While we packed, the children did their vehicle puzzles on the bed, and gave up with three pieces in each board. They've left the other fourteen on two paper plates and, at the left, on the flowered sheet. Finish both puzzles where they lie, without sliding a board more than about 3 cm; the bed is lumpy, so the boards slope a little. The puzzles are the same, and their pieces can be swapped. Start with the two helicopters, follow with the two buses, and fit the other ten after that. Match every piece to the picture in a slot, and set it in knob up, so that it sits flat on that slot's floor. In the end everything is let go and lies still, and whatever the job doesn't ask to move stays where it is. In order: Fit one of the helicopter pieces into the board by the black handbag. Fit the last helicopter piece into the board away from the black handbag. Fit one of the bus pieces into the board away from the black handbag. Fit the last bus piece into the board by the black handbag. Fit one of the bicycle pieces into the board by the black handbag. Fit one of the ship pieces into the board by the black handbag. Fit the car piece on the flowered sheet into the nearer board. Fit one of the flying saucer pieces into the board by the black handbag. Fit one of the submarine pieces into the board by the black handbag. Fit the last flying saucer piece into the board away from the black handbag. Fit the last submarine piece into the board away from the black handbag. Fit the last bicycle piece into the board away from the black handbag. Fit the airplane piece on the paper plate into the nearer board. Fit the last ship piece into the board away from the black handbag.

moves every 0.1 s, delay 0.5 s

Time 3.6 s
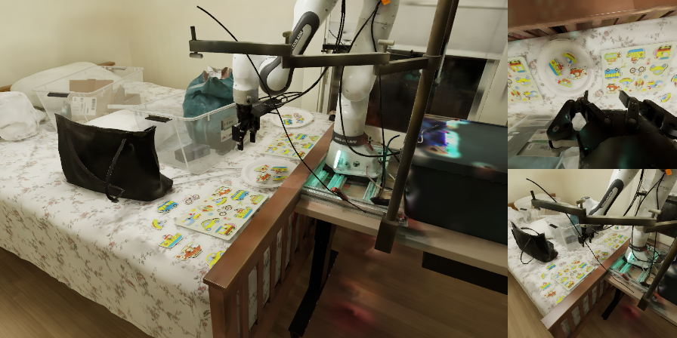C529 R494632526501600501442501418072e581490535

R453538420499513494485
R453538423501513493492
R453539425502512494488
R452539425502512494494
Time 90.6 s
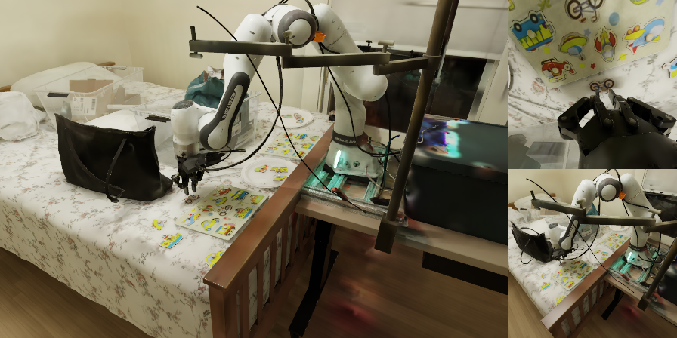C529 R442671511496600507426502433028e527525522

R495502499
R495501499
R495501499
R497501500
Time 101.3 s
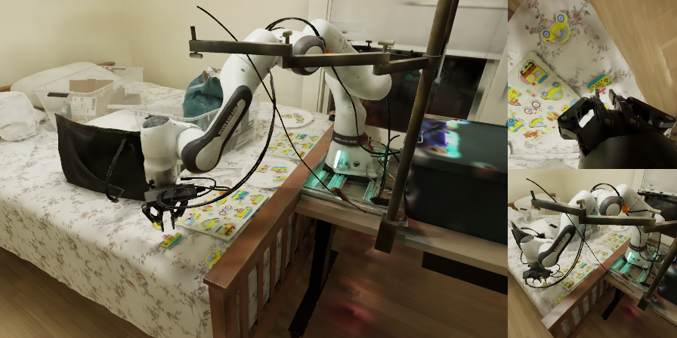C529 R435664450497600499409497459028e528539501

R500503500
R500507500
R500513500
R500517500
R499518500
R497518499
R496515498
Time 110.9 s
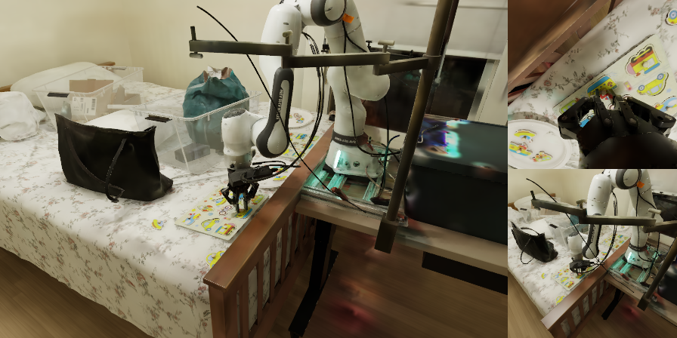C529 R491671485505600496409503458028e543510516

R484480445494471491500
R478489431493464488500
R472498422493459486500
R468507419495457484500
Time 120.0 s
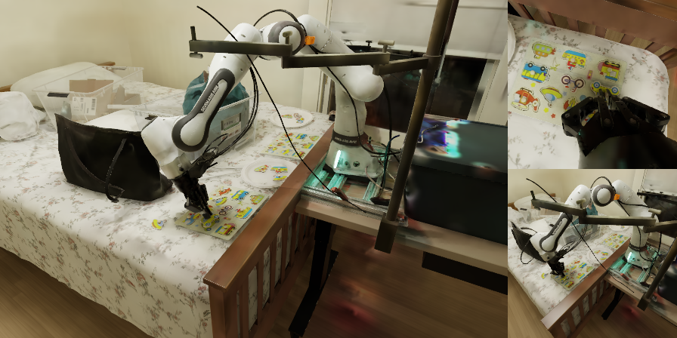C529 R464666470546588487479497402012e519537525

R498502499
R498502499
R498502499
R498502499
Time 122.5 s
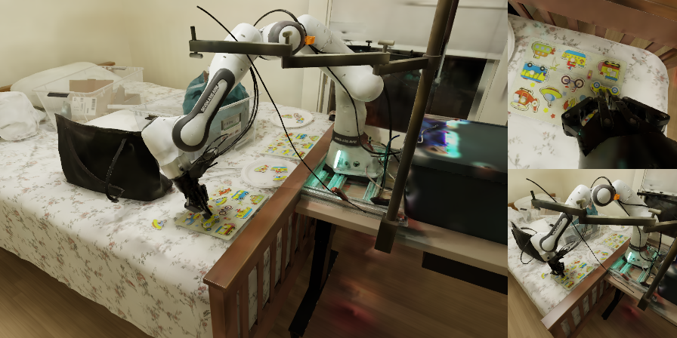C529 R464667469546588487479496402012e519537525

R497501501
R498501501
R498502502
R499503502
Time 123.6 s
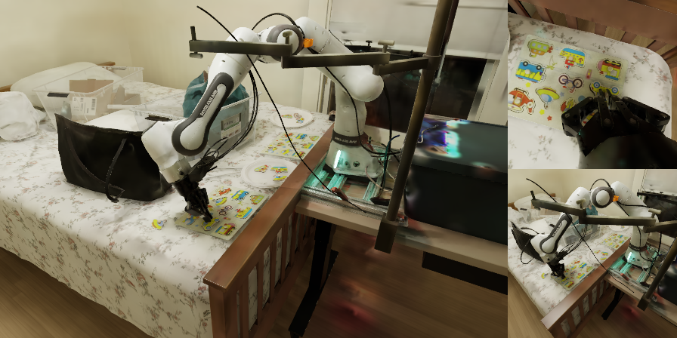C529 R465670469547587486479496402012e518539525

R499503502
R499503502
R499503502
R499503502
R499503502
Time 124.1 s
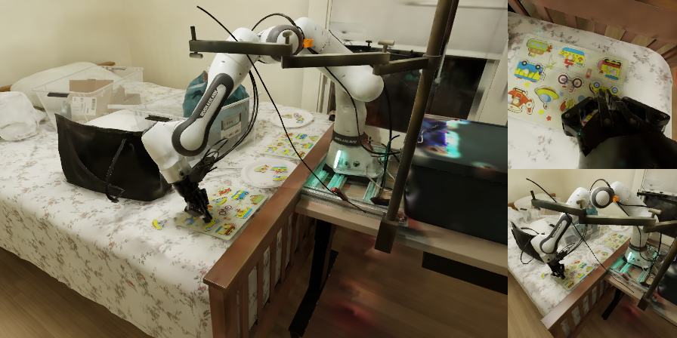C529 R464670469547587486479496402012e518539525

R499503502
R499502502
R499502502
R499502502
R500497502
R500492502
R500486502
R500481502
R500480503
R502480503
R504484503
R506488504
R508492504
R508495504
R508496504
R508497503
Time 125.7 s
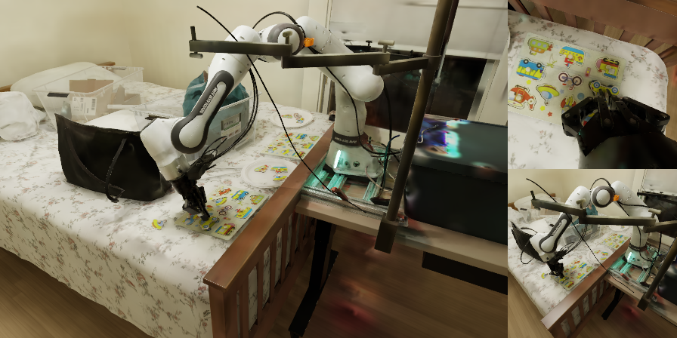C529 R463668468545588486479495402012e518538524

R508496503
R508496503
R508496503
R508496504
R508496504
R507496503
R505495503
R503495502
R502495502
R501496502
R500498501
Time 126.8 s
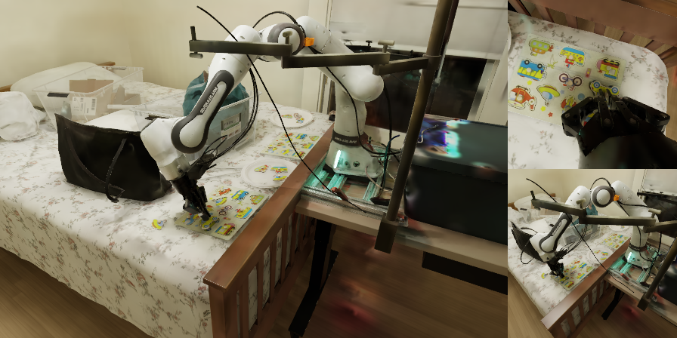C529 R463668469546588486479496402012e518538524

R500499501
hold
hold
hold
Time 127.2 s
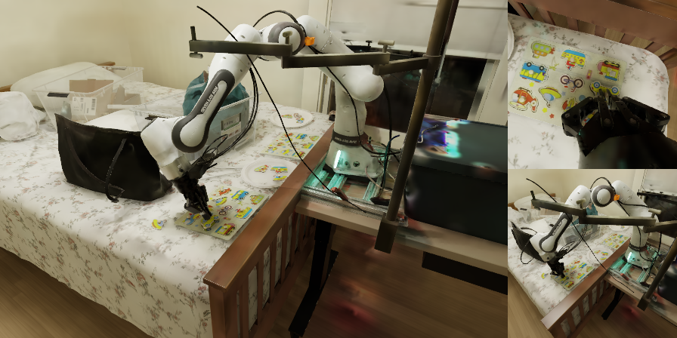C529 R464667469546588487479496402012e519537524

hold
hold
hold
hold
R500504499
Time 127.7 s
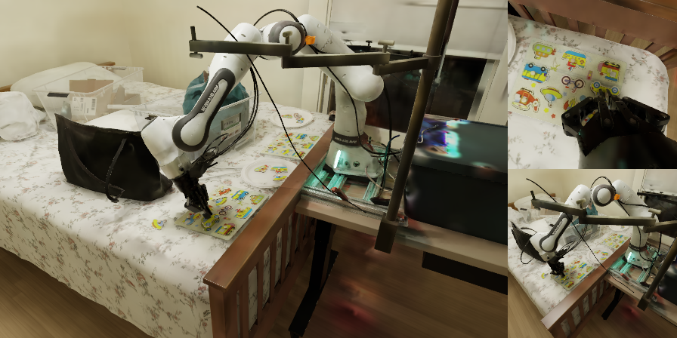C529 R465666469546588487479497402012e519537525

R500506500
R500509500
R499512501
R498512500
R497512499
R497510498
R496509498
R495508497
R495508497
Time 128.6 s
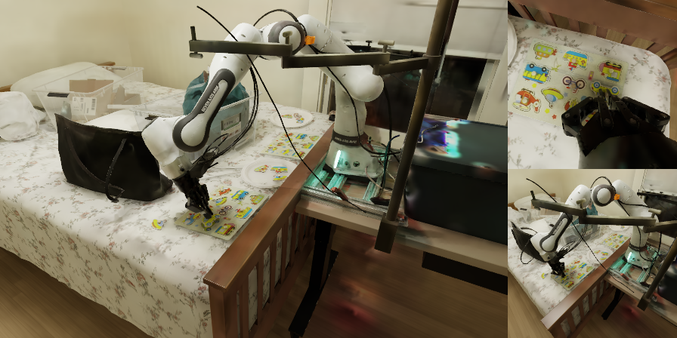C529 R465667470547588488479497402012e519537525

R495508497
R496508498
R496506498
R496503498
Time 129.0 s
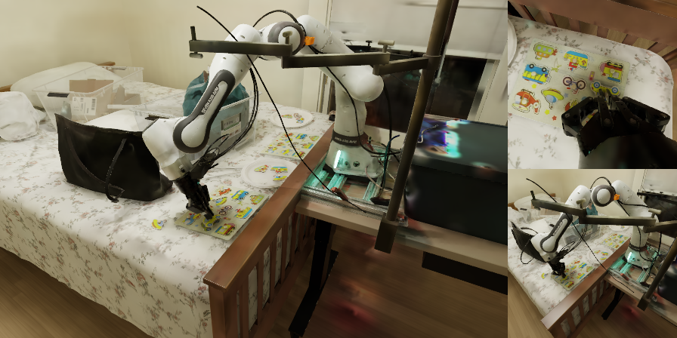C529 R466668471547587488479498402012e519537525

R496501498
R496501498
R497501498
R497501498
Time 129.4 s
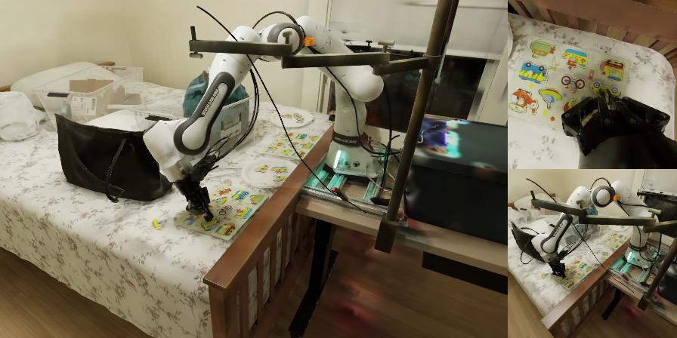C529 R465670470546588487479497402012e518538525

R497502499
R498503499
R499503499
R500503499
R501503499
R501503499
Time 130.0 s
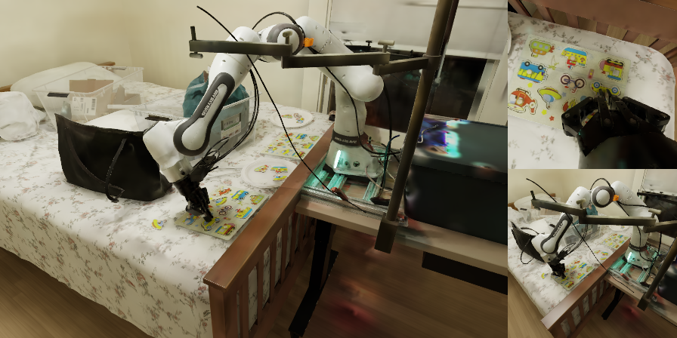C529 R465670470546588487479497402012e518539525

R501503499
R500501500
hold
hold
R500500500500500499517
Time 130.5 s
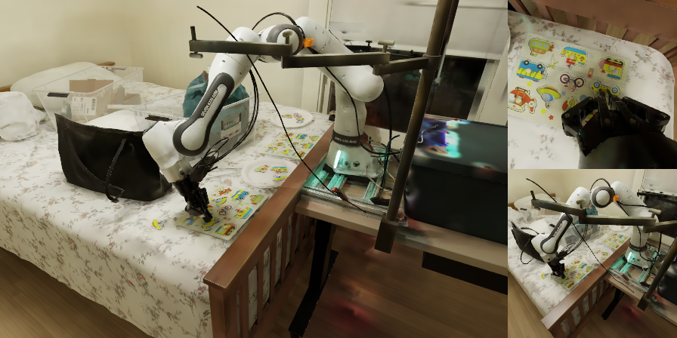C529 R464670470546588487479496402012e518539525

R501499500500500499517
R501496500500500499517
R501491500500500499509
R499481500500500500500
R497472500501499501500
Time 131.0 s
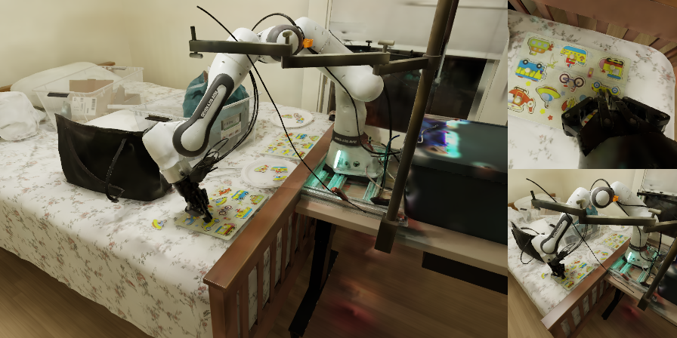C529 R464671470546588487479496402012e518540525

R487467500501498505500
R478463501502497509500
R460468498504496515500
R446476494504495521500
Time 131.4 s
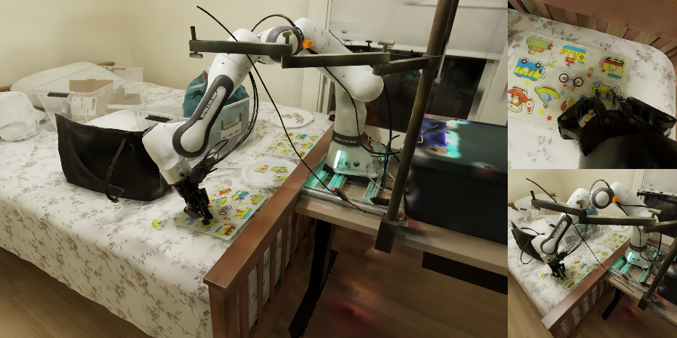C529 R464672470546588486479496402029e517540525

R433486494505495526500
R426494495505495528500
R430499503504496527500
R435503509503497524500
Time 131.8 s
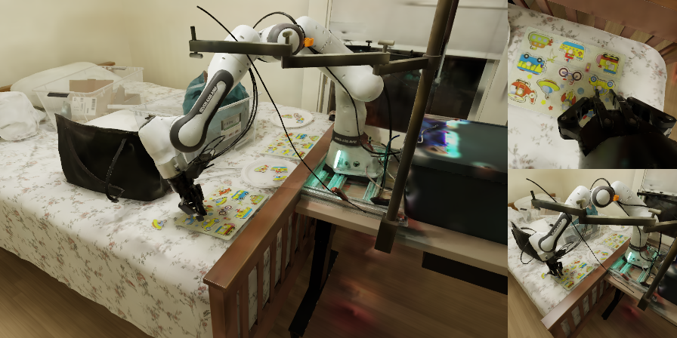C529 R458666469541590487481495402029e518538524

R452506513502498518500
R466506514501499513500
R480503509501499508500
R489500505501499504500
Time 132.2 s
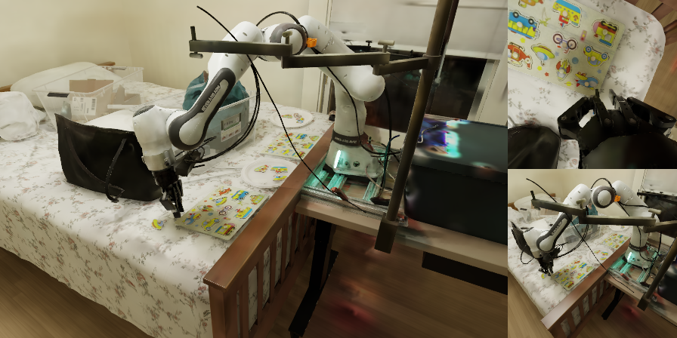C529 R438662467516598492489494401029e519538521

R494497502
R495495501
R496494501
R497495501
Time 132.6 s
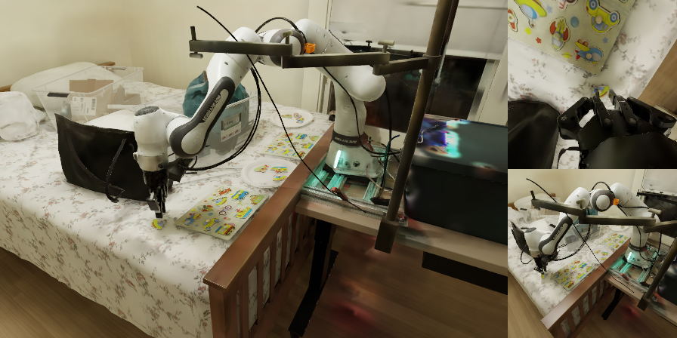C529 R424665470498600494493494400029e518541520

R498495501
R498495502
R498496502
R499496502
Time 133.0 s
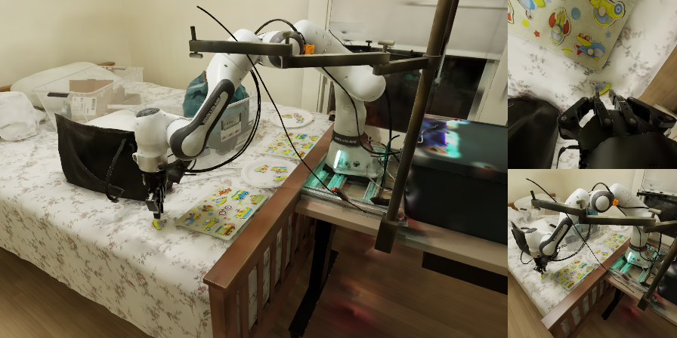C529 R423666471497600494494494400029e518542520

R500497501
R501497501
R502497501
R502498501
R502498501
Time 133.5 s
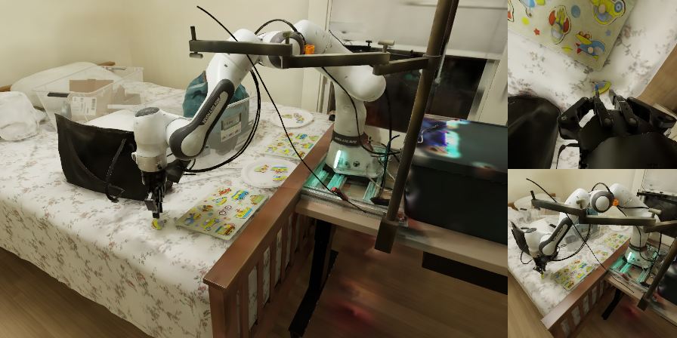C529 R422666471496600494494494400029e518542520

R502498500
R503499500
R503499500
R503500501
R503500501
R503500501
R503500501
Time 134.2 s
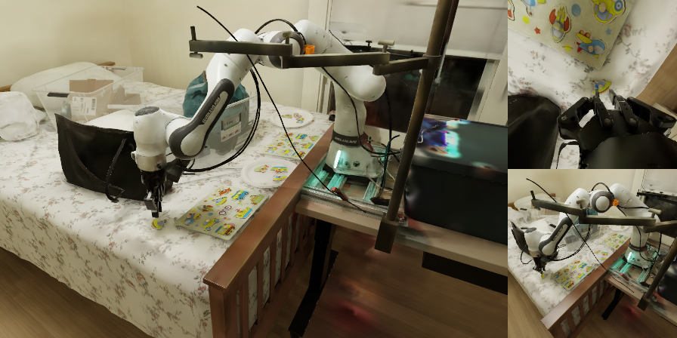C529 R421665471495600495494494400029e518542519

R502500501
hold
hold
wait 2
R500504499
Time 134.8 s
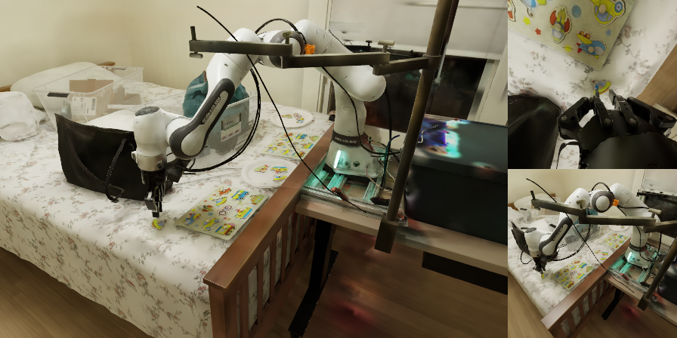C529 R422665471496600495494494400029e518542519

R500508499
R499513499
R498517499
R496520499
R495522498
R494522497
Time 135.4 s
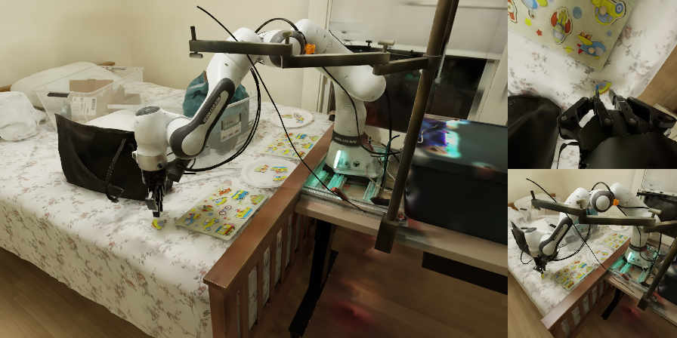C529 R422665471496600495494495400029e518541519

R493520496
R492516495
R491513495
R491509495
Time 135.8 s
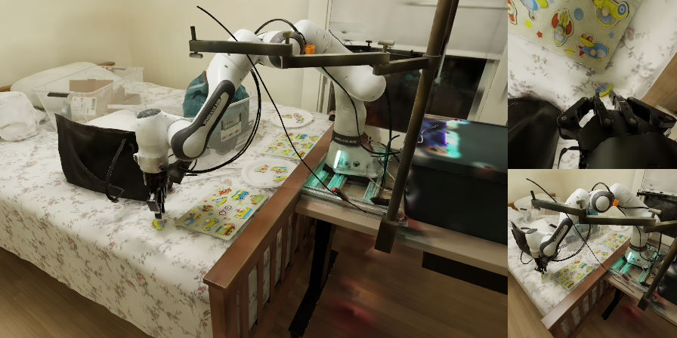C529 R423668472497600495494495400029e518542519

R490508495
R490507495
R490507495
R491507495
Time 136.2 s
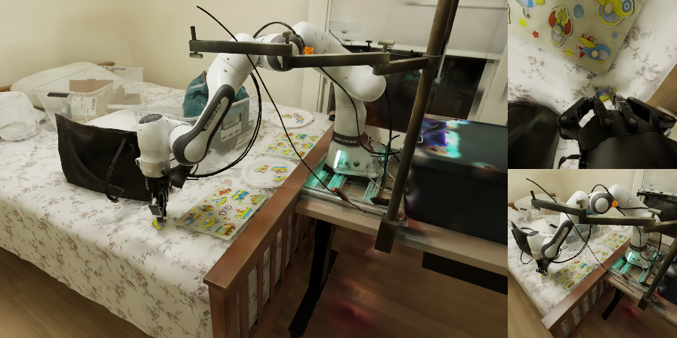C529 R424672472497600495494495400029e517544519

R493506496
R495504498
R497501499
R498499501
R500498501
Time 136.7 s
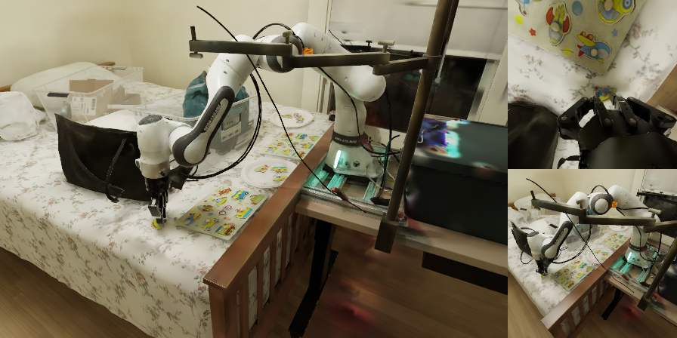C529 R423673472497600495494495400029e517545519

R501498501
R502499501
R502499502
R502499502
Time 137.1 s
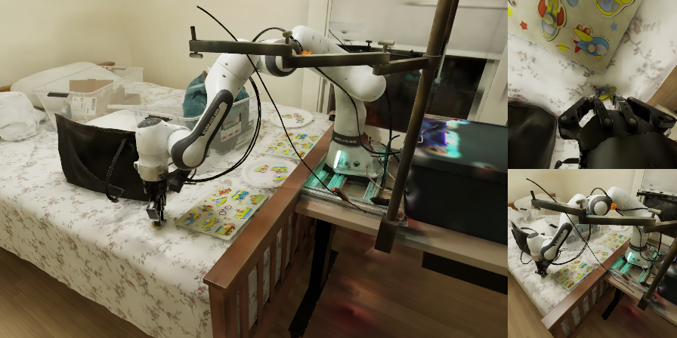C529 R422674471496600494494494400029e516548519

R502499502
R502499501
R502499501
R502499501
R502499501
R503499501
R503499501
R503499501
R503499501
R503499501
R502499501
R502498501
R502498501
R501498501
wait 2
R500500500500500500472
R500500500500500500472
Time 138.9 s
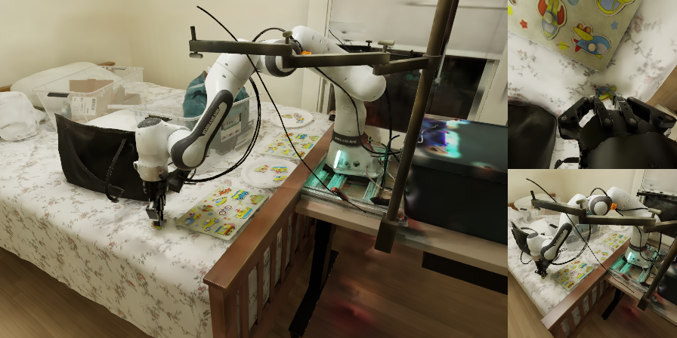C529 R422674471496600494494494400029e516548519

R500500500500500500474
R500500500500500500483
R500495500500500500488
R500491500500500500488
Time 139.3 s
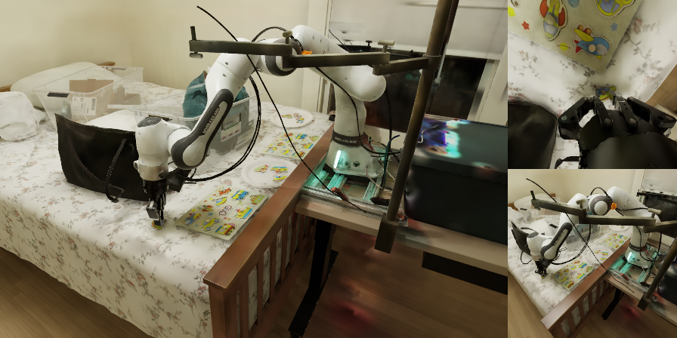C529 R422674471496600495494494400028e516547519

R500480500500500500488
R501471500
R505467501500496500490
R509466502500492500490
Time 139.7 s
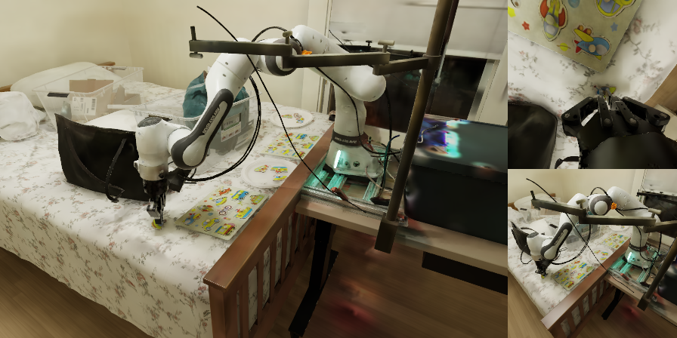C529 R422674471496600495494494400012e517547519

R519475504500483500490
R528485507500475499490
R537493512499466499490
R542497516499459500490
